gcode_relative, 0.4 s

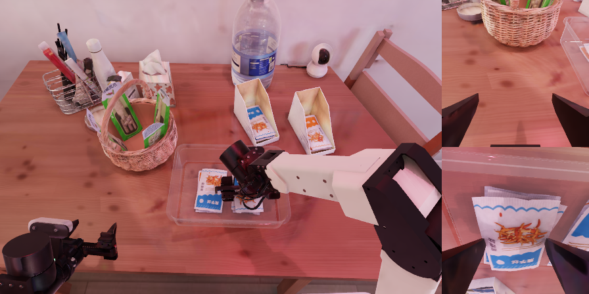R 326 -80 28, 36 1 -93, -3 100 0, 68. L 216 271 91, 81 -14 -57, -13 -99 6, 88. Camera -20 0 696, 59 -2 -80, -3 -100 0

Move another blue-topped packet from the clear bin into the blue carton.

T1 G91 G1 X5.0 Y-4.4 Z47.5 A-0.5 B-0.1 C-0.5 S50.3
